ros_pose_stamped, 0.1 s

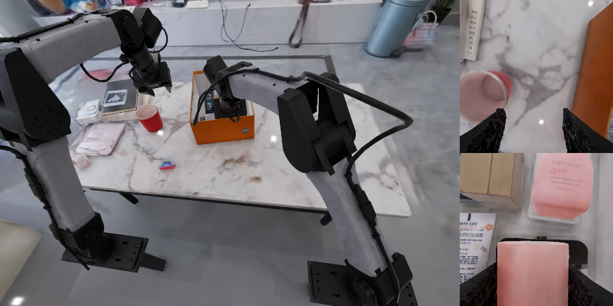R 462 35 52, 43 12 -89, 23 -97 -3, 52. L 465 260 154, 33 12 -94, 34 -94 1, 54. Camera -41 -76 552, 56 15 -81, 14 -99 -8
right_pose: {position: {x: 0.4622, y: 0.0354, z: 0.0518}, orientation: {x: -0.967, y: -0.109, z: -0.228, w: 0.039}}
right_gripper: {position: 0.0523}
left_pose: {position: {x: 0.4653, y: 0.2604, z: 0.1541}, orientation: {x: -0.969, y: -0.173, z: -0.177, w: 0.029}}
left_gripper: {position: 0.0540}

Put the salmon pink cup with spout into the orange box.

right_pose: {position: {x: 0.4746, y: 0.0336, z: 0.0565}, orientation: {x: -0.961, y: -0.099, z: -0.257, w: 0.027}}
right_gripper: {position: 0.0113}
left_gripper: {position: 0.0543}
